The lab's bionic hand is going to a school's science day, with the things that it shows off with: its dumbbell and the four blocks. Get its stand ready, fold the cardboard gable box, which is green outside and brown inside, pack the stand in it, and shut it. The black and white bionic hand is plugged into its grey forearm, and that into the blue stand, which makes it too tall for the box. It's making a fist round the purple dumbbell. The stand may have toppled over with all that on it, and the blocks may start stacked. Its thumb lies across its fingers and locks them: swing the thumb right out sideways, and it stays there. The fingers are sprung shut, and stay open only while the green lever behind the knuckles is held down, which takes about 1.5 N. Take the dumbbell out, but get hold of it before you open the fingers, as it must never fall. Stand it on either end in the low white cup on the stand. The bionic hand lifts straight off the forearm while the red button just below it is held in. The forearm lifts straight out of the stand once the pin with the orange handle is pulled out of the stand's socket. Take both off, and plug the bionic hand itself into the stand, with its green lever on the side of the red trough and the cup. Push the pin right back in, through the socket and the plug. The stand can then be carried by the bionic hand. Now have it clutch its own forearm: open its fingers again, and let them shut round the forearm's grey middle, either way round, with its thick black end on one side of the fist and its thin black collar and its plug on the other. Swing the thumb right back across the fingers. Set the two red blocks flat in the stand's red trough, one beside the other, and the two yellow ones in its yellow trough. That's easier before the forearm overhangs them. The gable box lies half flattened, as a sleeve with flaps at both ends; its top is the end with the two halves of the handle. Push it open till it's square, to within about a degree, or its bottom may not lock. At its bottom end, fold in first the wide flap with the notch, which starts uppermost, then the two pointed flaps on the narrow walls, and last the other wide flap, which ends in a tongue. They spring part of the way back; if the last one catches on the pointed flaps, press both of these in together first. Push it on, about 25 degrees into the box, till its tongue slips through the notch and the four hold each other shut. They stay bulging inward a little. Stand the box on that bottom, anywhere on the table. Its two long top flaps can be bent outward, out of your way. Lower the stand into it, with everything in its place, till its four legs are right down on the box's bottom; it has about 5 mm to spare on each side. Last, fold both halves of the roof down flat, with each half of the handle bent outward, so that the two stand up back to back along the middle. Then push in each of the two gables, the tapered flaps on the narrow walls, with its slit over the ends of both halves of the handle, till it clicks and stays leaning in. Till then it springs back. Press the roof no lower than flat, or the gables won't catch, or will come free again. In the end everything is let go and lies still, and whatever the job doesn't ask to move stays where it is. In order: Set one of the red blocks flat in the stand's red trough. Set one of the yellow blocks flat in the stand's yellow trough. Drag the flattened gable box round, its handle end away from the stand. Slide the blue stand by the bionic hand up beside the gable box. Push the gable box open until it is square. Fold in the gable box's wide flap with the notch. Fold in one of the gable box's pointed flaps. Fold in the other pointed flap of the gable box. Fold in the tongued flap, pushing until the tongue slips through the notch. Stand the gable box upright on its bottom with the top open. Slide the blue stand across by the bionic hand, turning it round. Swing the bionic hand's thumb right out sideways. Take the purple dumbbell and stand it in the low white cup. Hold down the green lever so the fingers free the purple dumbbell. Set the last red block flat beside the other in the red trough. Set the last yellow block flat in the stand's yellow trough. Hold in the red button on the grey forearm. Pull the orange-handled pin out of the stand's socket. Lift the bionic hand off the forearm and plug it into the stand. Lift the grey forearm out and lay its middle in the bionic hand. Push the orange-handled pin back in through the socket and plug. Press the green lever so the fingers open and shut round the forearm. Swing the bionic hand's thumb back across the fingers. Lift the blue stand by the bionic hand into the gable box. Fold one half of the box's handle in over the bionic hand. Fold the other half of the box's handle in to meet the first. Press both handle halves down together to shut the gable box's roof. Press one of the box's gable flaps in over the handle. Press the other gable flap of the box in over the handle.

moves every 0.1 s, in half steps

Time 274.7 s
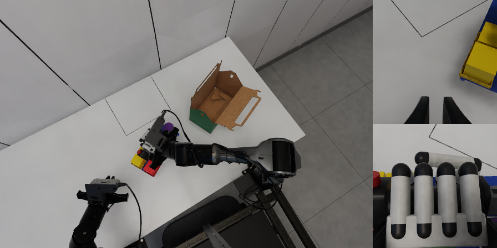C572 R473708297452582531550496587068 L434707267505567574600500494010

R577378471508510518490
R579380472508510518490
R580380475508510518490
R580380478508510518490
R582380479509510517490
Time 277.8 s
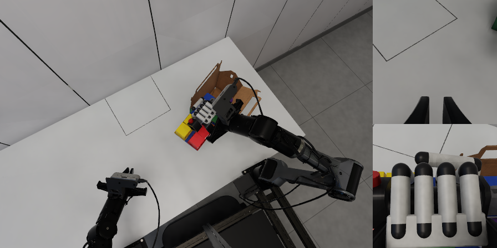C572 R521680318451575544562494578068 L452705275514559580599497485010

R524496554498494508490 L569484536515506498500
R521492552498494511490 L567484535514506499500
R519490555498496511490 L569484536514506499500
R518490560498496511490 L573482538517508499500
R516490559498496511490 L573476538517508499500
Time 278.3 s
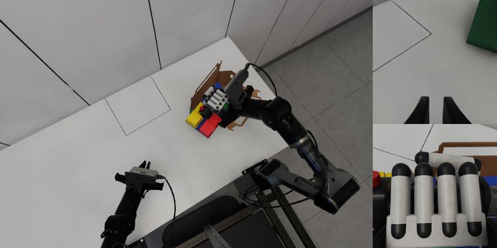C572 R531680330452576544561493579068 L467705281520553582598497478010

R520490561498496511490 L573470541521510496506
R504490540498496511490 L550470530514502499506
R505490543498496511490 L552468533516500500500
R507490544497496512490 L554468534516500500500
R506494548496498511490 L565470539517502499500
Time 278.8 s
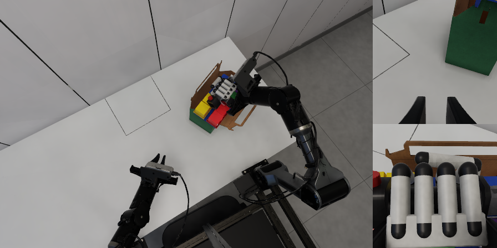C572 R538681340453577543560492579068 L480702287525546585596497473015

R502496548496498511490 L571470542518506497500
R498496543496498511490 L572468540518508497500
R492498537496498511490 L576466540520510498506
R488500532496498511490 L577466539521510496506
R485500529496498511490 L572468536521508496500
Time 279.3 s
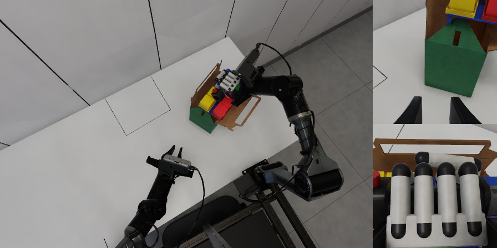C572 R541683348454579542560492580068 L495701294530538587595498468021

R483496520496500511490 L552470526516506496500
R481492512497500512490 L542470523514506496500
R480490507496500514490 L539470521514504496500
R481490505496500514490 L539470521514504496500
R481492505496500514490 L535472519513504498500
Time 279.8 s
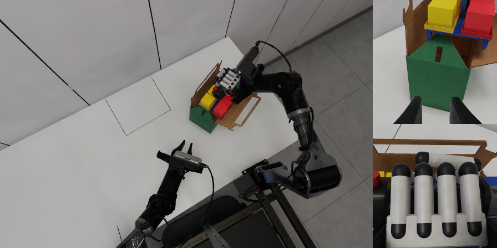C572 R542683349455579541560493580068 L503699298534533588594499465021

R479492504498500515490 L529474515511504497500
R480492502499500513490 L525474513511504497500
R486492501499500509490 L523474512511504497500
R492496502 L523474512511504497500
R496498502 L523474512511504497500
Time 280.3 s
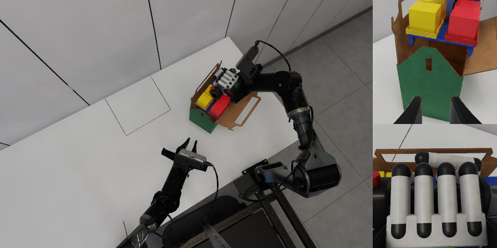C572 R539682349451577540560497580068 L507699300535531588593499463021

R498498503 L520476509509502496500
L515476506508502498500
L509476505508502498500
L507476504508502498500
L506478506506500497500
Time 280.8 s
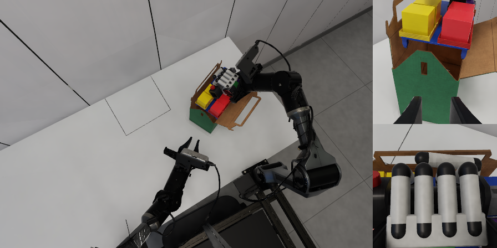C572 R539682350450577540560497580068 L508698300536530588593500462021

L504478505506500497500
L505482503
L502488501
L503494499
L500496500
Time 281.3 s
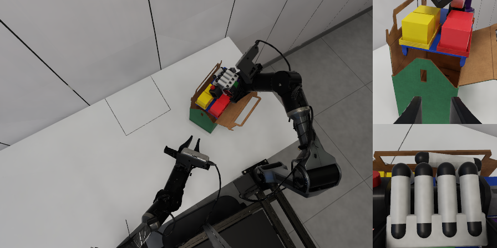C572 R539682350450577540560497580068 L509696301537527589593499462021

hold
hold
hold
R496500502
R491502504499500497490
R487504506500500496490
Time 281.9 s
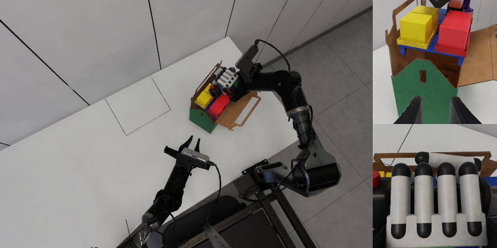C572 R539682350450577540560497580068 L509696301537527589592499462021

R484504507501500494490
R486506508501500494490
R488506509500500493490
R494504506501500494490
R498502503
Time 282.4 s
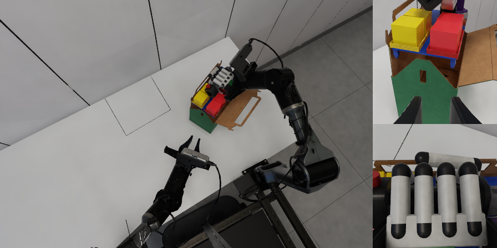C572 R535683351452578540560496580068 L509696301537527589592499462021

hold
hold
R503510502
R502522504
R501536503
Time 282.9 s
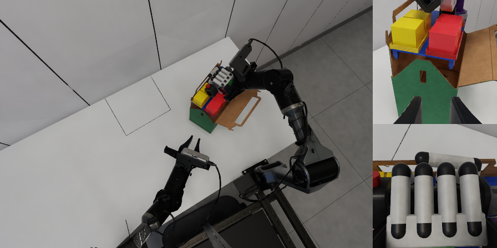C572 R535684352453578541561495579068 L509696301537527589592499462021

R502546501
R501550498
R499552497
R498550499
R498550499
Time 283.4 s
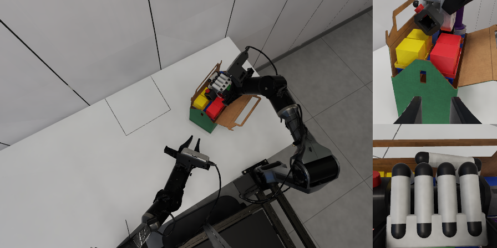C572 R536695352454579541561495579068 L509696301537527589592499462021

R498558499
R498568499
R501580498
R501584498
R502586497
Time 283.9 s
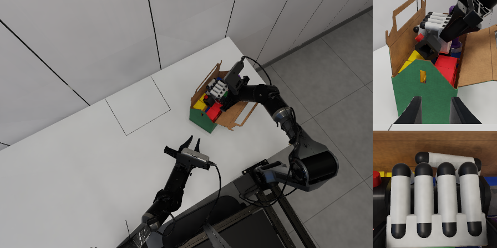C572 R535709352453579541560495580068 L509696301537527589592499462021

R502582497
R502558497
R502550497
R502546497
R503546495
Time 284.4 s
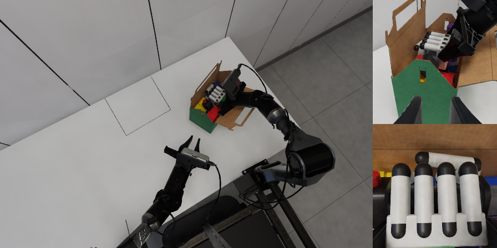C572 R535720353453578542560494580068 L509696301537527589592499462021

R502538492
R502532489
R503528488
R503528488
R501524487
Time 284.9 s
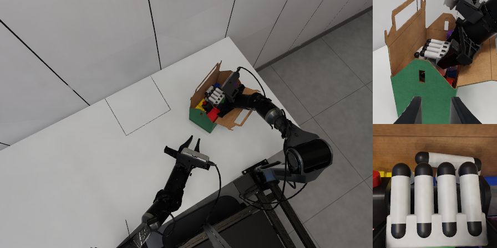C572 R535724353453577543561493579068 L509696301537527589592499462021

R501524487494498499490
R502524485494498499490
R502526485496496500490
R500526484496496500490
R500522484496496500490
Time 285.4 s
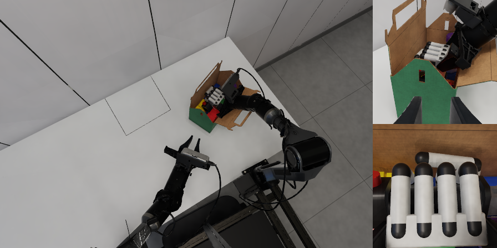C572 R535726353453577543561493579068 L509696301537527589592499462021

R501520482494496499490
R501520482493496496490
R504520481493496496490
R504520481493496496490
R505520484493496496490
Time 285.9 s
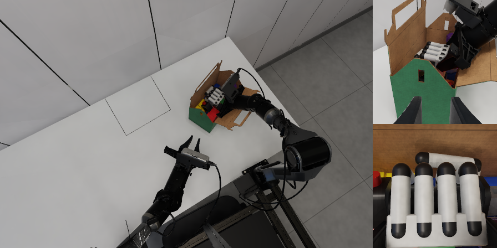C572 R535727353453577543562493578068 L509696301537527589592499462021

R503520483495496497490
R502516485495496497490
R502514485497494498490
R501512487497494498490
R501512487497494498490
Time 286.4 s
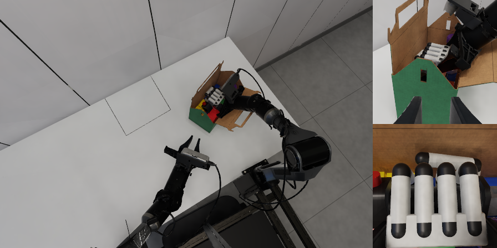C572 R535727353453577543562494578068 L509696301537527589592499462021

R501512487497496498490
R501512487497496498490
R500512488497496498490
R499510490497496498490
R501510491
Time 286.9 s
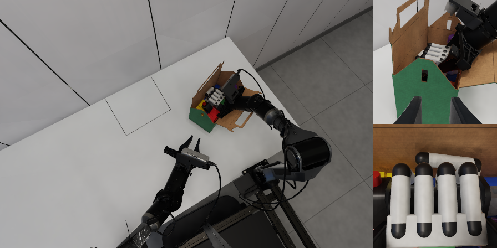C572 R536727353453577543562494578068 L509696301537527589592499462021

R501510491
R500504496498498499514 L503500499
R500498500500500500513
R500498500500500500510
R500504496
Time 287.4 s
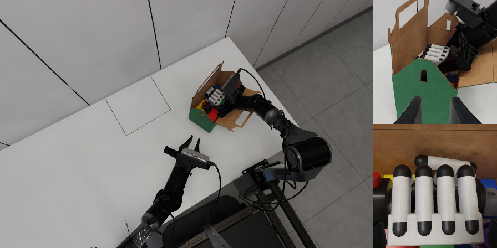C572 R536727354453576544562492578079 L509696301537527589592499462021

R500476496
R501448494
R502424492
R502410497
R503400502499508506500 L514510504496512502511
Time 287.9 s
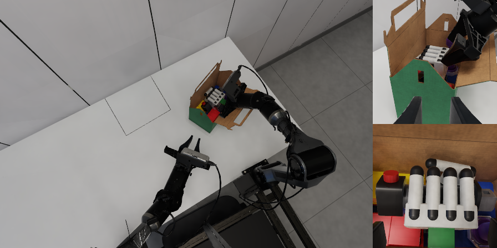C572 R536717351453578541557492581079 L509696301537527589592499461023

R505394503499510506500 L530518508491522504511
R505408503499510506500 L536524510488526505505
R512410512498510508494 L537534512484526511508
R520408521499510509494 L540540512482524515508
R521414524499510509500 L535538511482520515505
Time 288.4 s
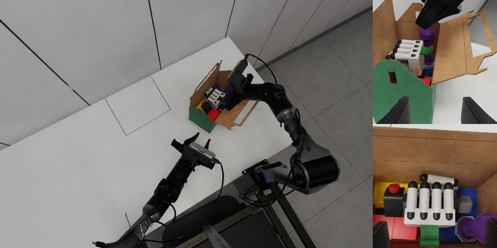C572 R539702352453578541558492581074 L517698303550535579584500446039

R529444541501508510481 L532540512484516519509
R538474557500508512481 L531540514486514524509
R540492570499506513490 L531540514489512526500
R539500576500504516481 L531540514493508528509
R537500578501504514481 L535540511496506530508
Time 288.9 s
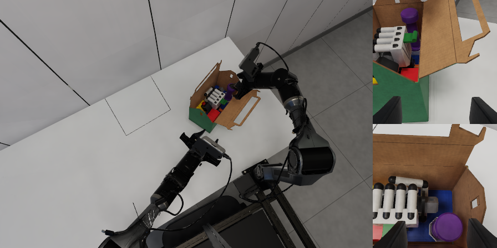C572 R548700363451576542558493581042 L524704306551548571578509438053

R536500577502504515491 L533538510498502531500
R537500578502504515481 L531538511504498533508
R537500578502504515481 L529536515509494531508
R535498574501504514491 L528532516513492529500
R522494553499504513500 L518524513509494519500
